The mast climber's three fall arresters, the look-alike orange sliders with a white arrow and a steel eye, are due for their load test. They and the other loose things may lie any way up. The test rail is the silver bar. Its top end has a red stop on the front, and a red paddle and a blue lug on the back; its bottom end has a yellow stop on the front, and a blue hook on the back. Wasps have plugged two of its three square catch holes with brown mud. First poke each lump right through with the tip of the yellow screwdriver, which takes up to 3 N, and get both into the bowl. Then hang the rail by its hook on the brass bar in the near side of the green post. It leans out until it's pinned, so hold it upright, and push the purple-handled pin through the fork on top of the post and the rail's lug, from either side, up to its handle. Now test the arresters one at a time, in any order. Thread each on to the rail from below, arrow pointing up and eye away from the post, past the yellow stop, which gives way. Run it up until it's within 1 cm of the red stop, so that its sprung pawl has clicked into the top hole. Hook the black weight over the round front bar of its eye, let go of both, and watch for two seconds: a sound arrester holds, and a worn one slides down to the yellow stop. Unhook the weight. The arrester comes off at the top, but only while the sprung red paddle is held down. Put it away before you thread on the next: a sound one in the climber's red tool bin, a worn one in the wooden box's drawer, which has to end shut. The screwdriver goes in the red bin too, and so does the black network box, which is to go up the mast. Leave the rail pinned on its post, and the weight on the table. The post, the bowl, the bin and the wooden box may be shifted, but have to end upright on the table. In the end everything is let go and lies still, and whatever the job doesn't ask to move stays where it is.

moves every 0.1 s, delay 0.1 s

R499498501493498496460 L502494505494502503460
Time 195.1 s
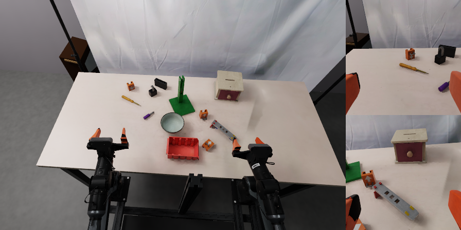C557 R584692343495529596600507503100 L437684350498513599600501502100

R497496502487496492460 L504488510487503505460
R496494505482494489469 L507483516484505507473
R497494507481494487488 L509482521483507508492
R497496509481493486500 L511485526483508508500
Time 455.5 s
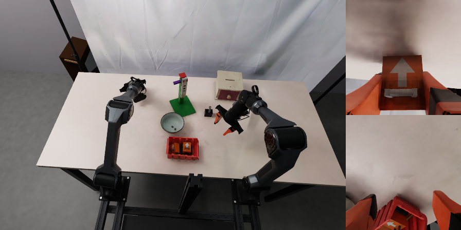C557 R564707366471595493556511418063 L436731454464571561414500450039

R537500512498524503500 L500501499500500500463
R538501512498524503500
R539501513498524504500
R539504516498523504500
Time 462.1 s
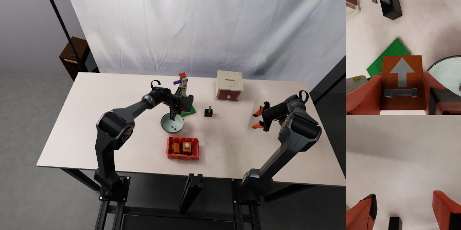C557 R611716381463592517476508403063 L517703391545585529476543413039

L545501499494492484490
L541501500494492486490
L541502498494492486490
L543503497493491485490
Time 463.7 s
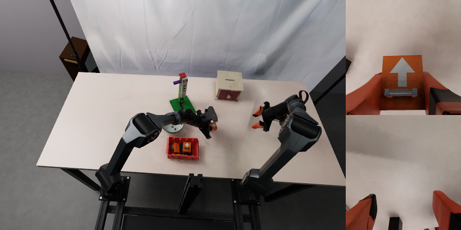C557 R611716381463592517476508403063 L556725376567573517524501403039

L513508504501497496490
L510503505502497497490
L508502505502499498490
L506502505
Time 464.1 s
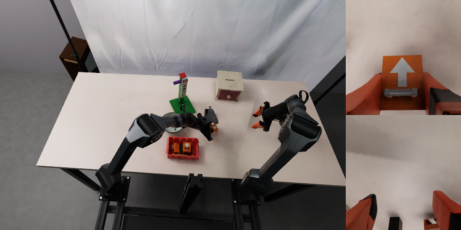C557 R611716381463592517476508403063 L558730375568572518528498404039

L505503505
L506502505503500498490
L505499505503500498490
L504500505
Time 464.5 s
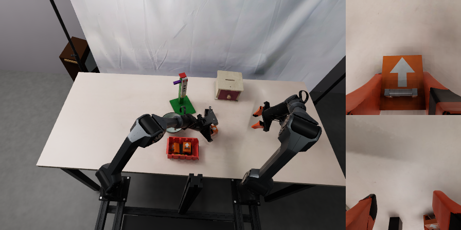C557 R611716381463592517476508403063 L559733375568571518527498404039

L504501504
L504500504
L504499504
L504500504
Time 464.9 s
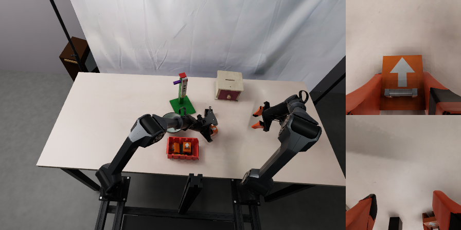C557 R611716381463592517476508403063 L559734376568571519528499404039

L504500504
L503500503
L503500503
L503500503
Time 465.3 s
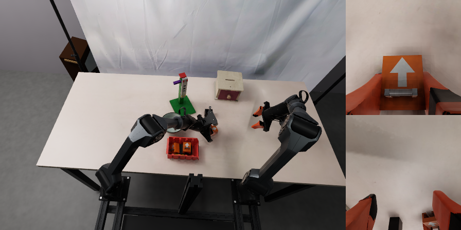C557 R611716381463592517476508403063 L559734376569570519528499404039

L503500503
L503500503
L503500503501499500520
L502500502501500500520
L501500501500500500516
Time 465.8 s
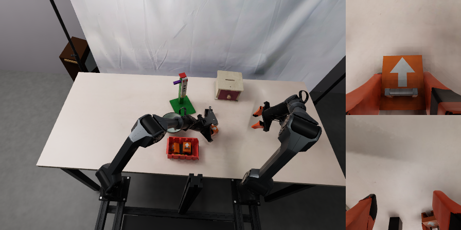C557 R611716381463592517476508403063 L559735377568570520528500404049

L502496501
L502495501
L501495501
L501497500
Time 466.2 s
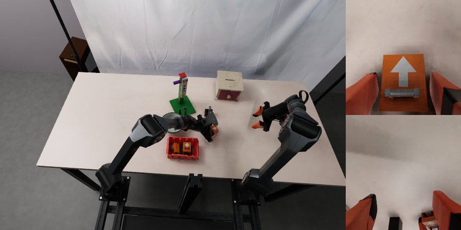C557 R611716381463592517476508403063 L559735377568570520528500404058

L501497499
L501497500
L500498500
L501497500
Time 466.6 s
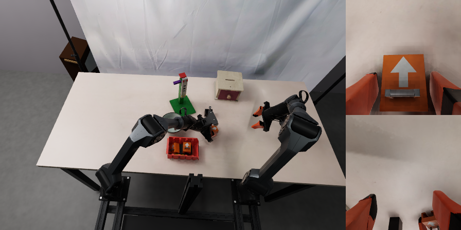C557 R611716381463592517476508403063 L559735377568570520528500404058

L501498499
L501498499
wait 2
R485501502500495500500 L492491498
R470502503499490500500 L485484497
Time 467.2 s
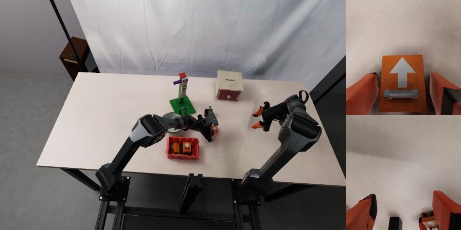C557 R611716381463592516476508403063 L560735377568570520528500404058

R459503504498486501500 L480480494
R454504502498485501500 L479478496
R453504499497485501500 L480478497
R454503498497485501500 L483479497
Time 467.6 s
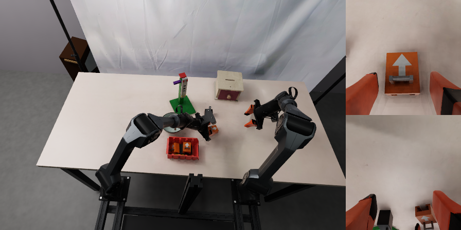C557 R599716383461592511489507401063 L555727375569569519527500404058

R454504494497485501500 L482479501499498501500
R454504492496485501500 L481479506499497500500
R455504491496485501500 L480479510499496500500
R455504488496485501500 L474481516499496499533
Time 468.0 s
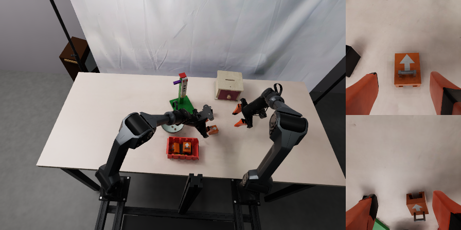C557 R585717383460592502506505400063 L551718376570569520528500404058

R456504487497485500500 L468483520499495498533
R460503487497486500500 L467485520499495498518
R468503487497489500500 L465485520500495498500
R476503488497491500500 L465484519500495497500
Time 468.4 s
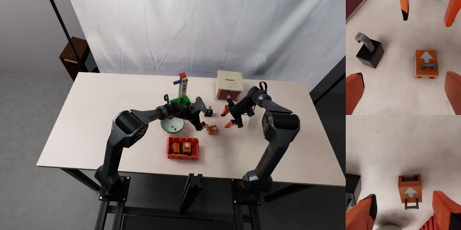C557 R571718381460591494522503402063 L542711383570567523533499406090

R482503490497493500500 L466484518500496497500
R489503492497496500500 L465484517500495496500
R494502493498497500500 L464483516500495496500
R497501495 L465483514500495496500
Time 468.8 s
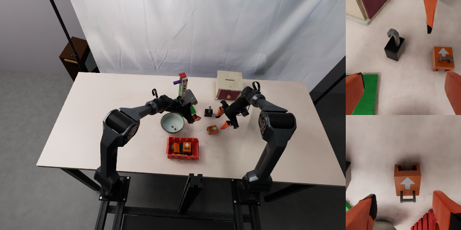C557 R566719379460591490528502404063 L531705389571564527537498407090

R498501496 L464482513501495496500
R498500496 L463482512501495496500
R498500495 L464483511501495496500
R498500496 L464482510502495495500
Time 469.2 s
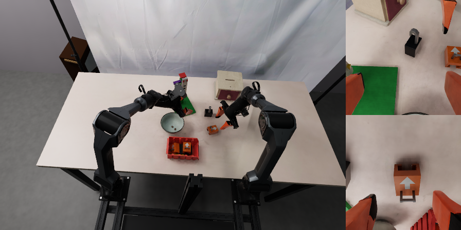C557 R566719379460591490528502404063 L520698395573561532542498409090

R499501497 L463482509502495495500
R499501497 L464482507502495495500
R500501498 L467483506502495496500
L471486503502496496500
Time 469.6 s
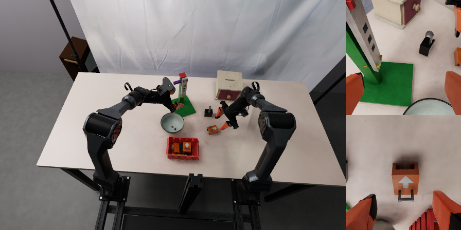C557 R565719379460591489528501404063 L508691399574556538547499411090

L476489502502496497500
L480492501501497497500
L484494501501497497500
L488496500500498498500
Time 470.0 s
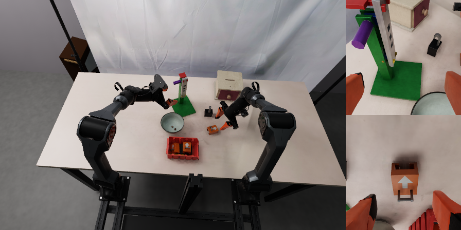C557 R565719378460591489529501404063 L500687400574553542550500413090

L490497500
L491497500500498498500
L491497500
L490497500
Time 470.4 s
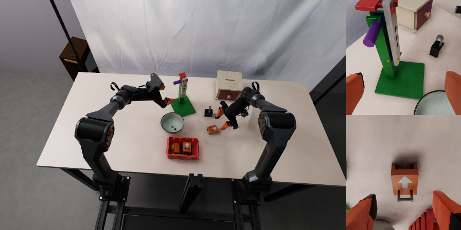C557 R565719378460591489529501404063 L497685400574551543551500414090

L490497500500498498500
L492499499
L495501499
L498501499
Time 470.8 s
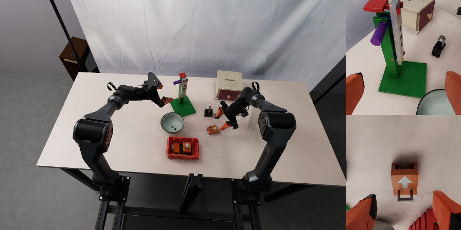C557 R565719378460591489529501404063 L495684401574550545552500414090

L498501500
L498502500
L498502500
hold
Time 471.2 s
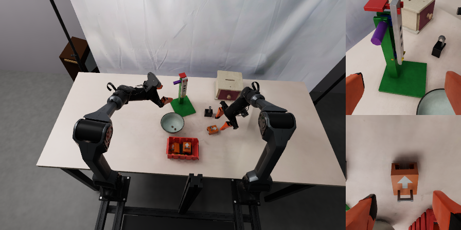C557 R565719378460591489529501404063 L495684400574550545552500414090

hold
hold
hold
hold
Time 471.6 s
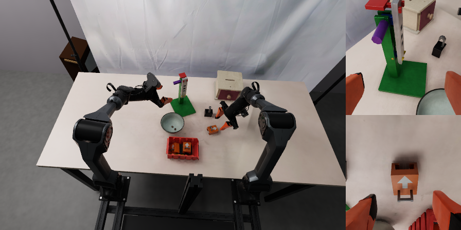C557 R565719378460591489529501404063 L494684401574550545552499415090

R494512498
R490522497
R490522499
R490522502
R490520503
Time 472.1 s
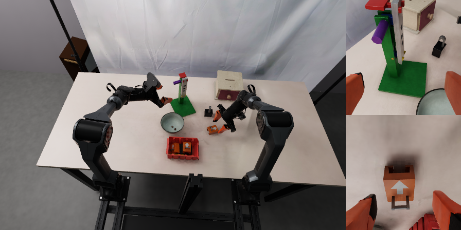C557 R563724376461591487530499405063 L494684401574550545552499415090

R491519502
R494513503
R495511503
R495511503
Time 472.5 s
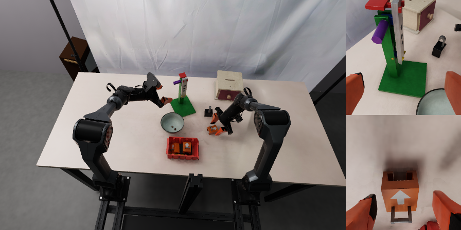C557 R561729376461591487530499404063 L494684400574550545552499415090

R495511503
R495510503
R495510503
R495510503
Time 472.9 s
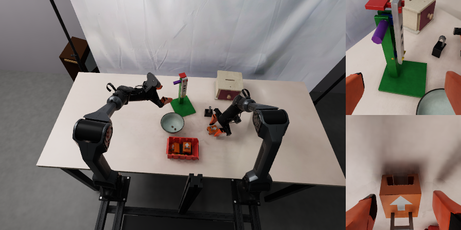C557 R559731375461591487530499404063 L494684400574550545552499415090

R496509503
R497507503
R498506503
R498505503
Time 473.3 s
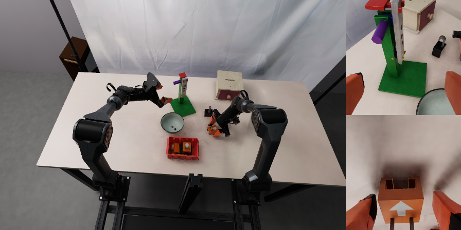C557 R558733375461591487530499405063 L494684400574550545552499415090

R498504504
R499503504
R499503504
R499502504501501501460
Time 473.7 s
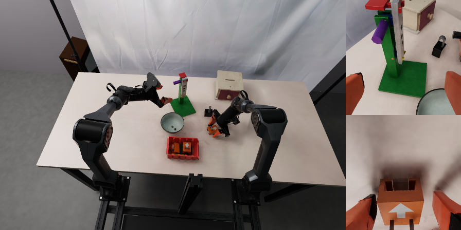C557 R558734375461591487530499404063 L494684400574550545552499415090

R499502504501501501460
R499502503501501500460
R499501502501501500462
R500501502501501500462
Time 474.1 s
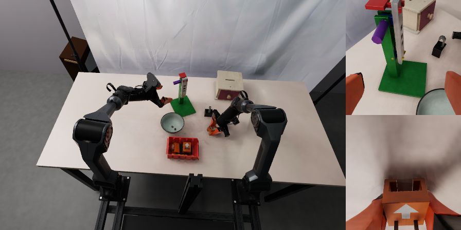C557 R558734375460591487529500404039 L494684401574550545552499415090

R500501501500501500462
hold
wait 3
R500486501
R500471501
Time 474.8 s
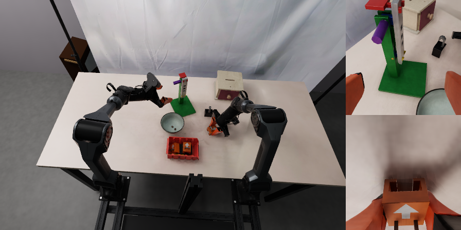C557 R558734376460591488529500404039 L494684400574550545552499415090

R501461498504498499490
R501454493506494498490
R502457486511490496490
R503462478513488495490
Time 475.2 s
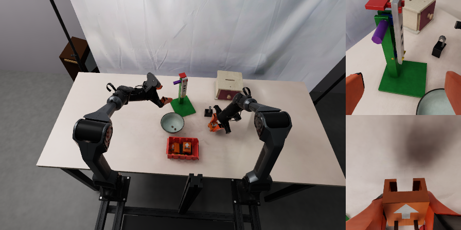C557 R558724376461592493530506405039 L494684400574550545552499415090

R505467474515486494490
R506470477518485493490
R507473480519485493490
R507475481520485493490
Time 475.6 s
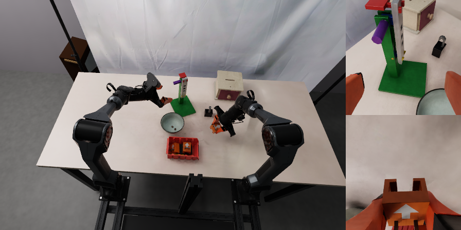C557 R558714368467595502543517411039 L494684400574550545552499415090

R505480491520485493490
R502485500521485494490
R499490513522486494490
R496492521523486495490
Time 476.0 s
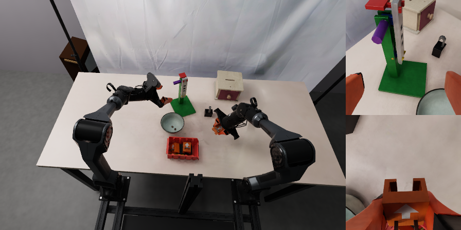C557 R559709365472595517558531424039 L494684400574550545552499415090

R494492526523487495490
R493491527523487495490
R493489527523487494490
R493488526523487493490
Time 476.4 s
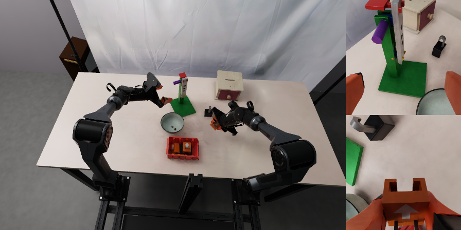C557 R557709373474590535569543441039 L494684400574550545552499415090

R493487525523487493490
R492487524523487493490
R492485523523488492490
R491484522522489492490
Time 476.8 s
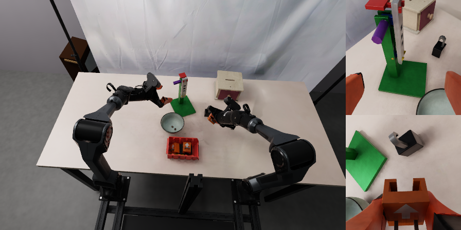C557 R555706381474581552579549463039 L494684400574550545552499415090

R491482521522489492490
R491482520523489491490
R491480518523489491490
R491478517523489491490
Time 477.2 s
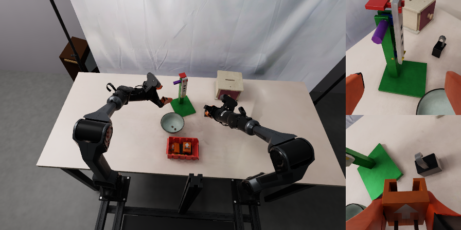C557 R552702387474570567586548483039 L494684400574550545552499415090

R490477516523490490490
R490477515523491490490
R487484518520491489490
R484490522518492489490
